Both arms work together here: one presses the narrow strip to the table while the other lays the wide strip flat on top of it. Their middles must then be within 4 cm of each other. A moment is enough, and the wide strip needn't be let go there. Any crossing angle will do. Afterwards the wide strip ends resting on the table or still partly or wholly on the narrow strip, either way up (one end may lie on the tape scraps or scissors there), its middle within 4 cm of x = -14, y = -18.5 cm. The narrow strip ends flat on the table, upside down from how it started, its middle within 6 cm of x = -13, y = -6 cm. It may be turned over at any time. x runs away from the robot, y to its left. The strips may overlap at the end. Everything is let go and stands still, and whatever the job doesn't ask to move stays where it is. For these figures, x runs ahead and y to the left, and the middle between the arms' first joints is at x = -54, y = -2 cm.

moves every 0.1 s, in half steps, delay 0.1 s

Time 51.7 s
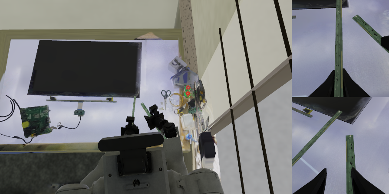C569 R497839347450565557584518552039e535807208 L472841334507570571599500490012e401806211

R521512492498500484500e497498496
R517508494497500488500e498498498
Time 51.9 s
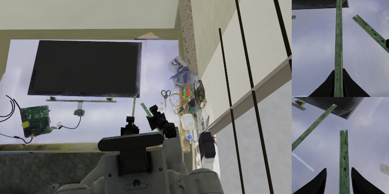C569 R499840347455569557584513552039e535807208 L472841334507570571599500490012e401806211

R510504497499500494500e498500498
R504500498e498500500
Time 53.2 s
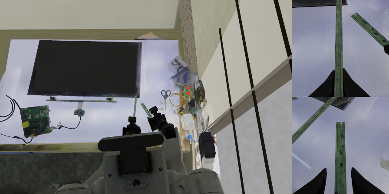C569 R500845346457570556585511552039e535806208 L476844335507569572600500490012e406807209

R500516500 L500516496
R498514502 L498514500e511500491
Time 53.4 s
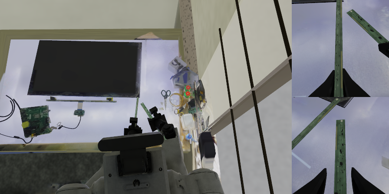C569 R500847346457571556585511552039e536807208 L476846334507570571599500490012e407807209

R498514502 L500514500e511500491
R498510502e518502502 L498512498
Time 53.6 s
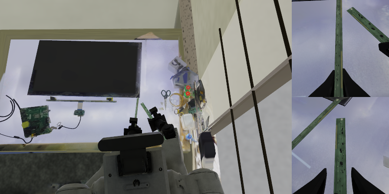C569 R500847346457570556585511552039e536807208 L476847334507570571599500489012e407807208

R500510500e518502502 L504504498
R500508498 L504502498
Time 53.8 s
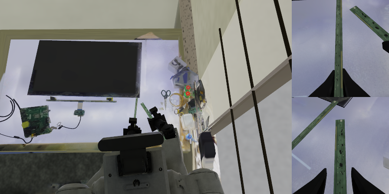C569 R500847347456570557585511552039e537807208 L475847334506570571599501490012e408807208

R500508500
R500508498
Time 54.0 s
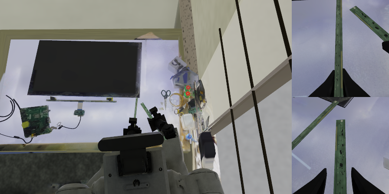C569 R500847347456570557585511552039e538807208 L475847334506570571600501490012e408807208

R500508498
R500508498
R500506498
R500506498
R500506498
R500506498
R500506498
R500506500
R500506500498502500473 L500500500500502500514
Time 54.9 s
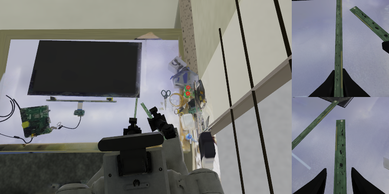C569 R500847347456570557585511552039e538807208 L475847334506570571600501490012e408807208

R500504498498502500473 L500498500500502500513
R497504496498500500484 L498498500500500500510
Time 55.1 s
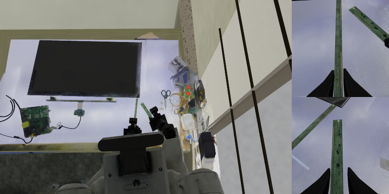C569 R500847347457570557585510551023e538807208 L476847334507570571599500489018e408807208

R498502500500500500494 L494498501
R498500500500500500494e514502502 L494498501e491500507
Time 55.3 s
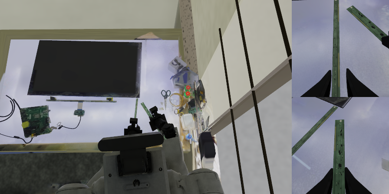C569 R500847347457570557585511552019e538807209 L477847334508570571599500489023e408807208

R498490500500500500493e516502502 L492490501
R498482498 L494484501
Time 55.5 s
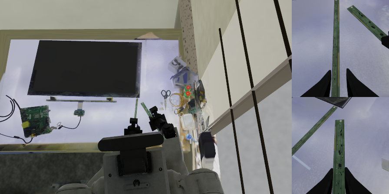C569 R500847348458570558585510551019e538807209 L477847334508570571599499490024e408807208

R500478498 L492484503
R500476502502500500504 L494486503e507500495
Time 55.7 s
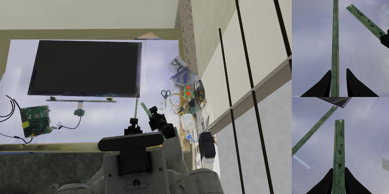C569 R500847347458571557585511551019e539807209 L477847333508570571599499489024e407807208

R502476502 L494490503e507500495
R502474504502500500490 L494490503
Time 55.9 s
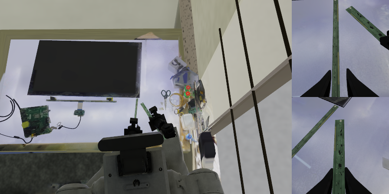C569 R500846347458571556585511551019e539807209 L476846333508571570599500489024e407807208

R502472504 L496490502
R500480502502500500504 L496490502
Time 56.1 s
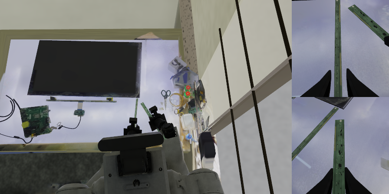C569 R500845347458571556585511551019e539807209 L476846334508571570599500489024e408807208

R500484502 L496492502
R502488502 L496494503
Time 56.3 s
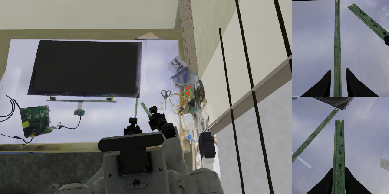C569 R500844347457571556585511551019e540807209 L476846334508571570599499489024e408807208

R502488504 L496494503
R502488504 L496496502
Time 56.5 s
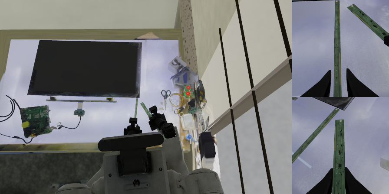C569 R500844346458571556585511551019e540807209 L476846334508570571599500489024e408807208

R502490504 L496496502
R500492502
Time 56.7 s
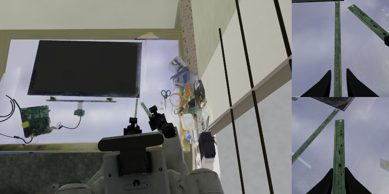C569 R500844347458571556585511551019e540807209 L476845334508570571599500489024e408807208

R500496502
Re510500501
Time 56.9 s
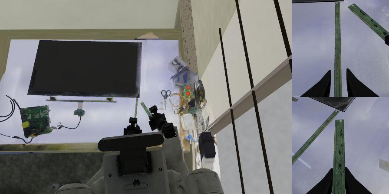C569 R500843347457571556585511551019e540807209 L476845334508570571599500490024e408807208

Re510500501
hold
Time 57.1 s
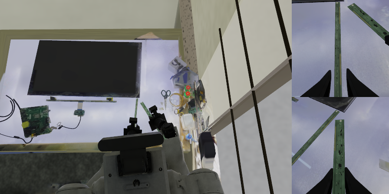C569 R500843347457571556585511551019e540807209 L476845334508570571599500490024e408807208

hold
hold
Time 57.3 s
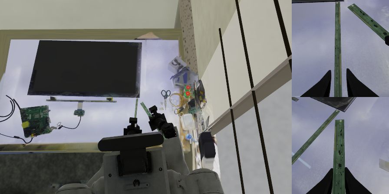C569 R500843347457571556585511551019e541807209 L476845334508570571599500490024e408807208

hold
R473500507500492500500 L500502500500500500476
R446500516500482500500 L498502502500500500476
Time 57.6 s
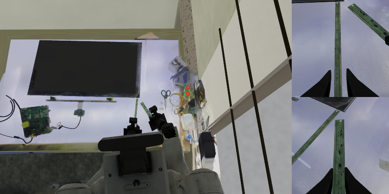C569 R499843346457571556585510552019e541808210 L476845334508570571599500490011e408807208

R429498524502478500500 L498506502500500500489
R432500530502480498500 L500510502
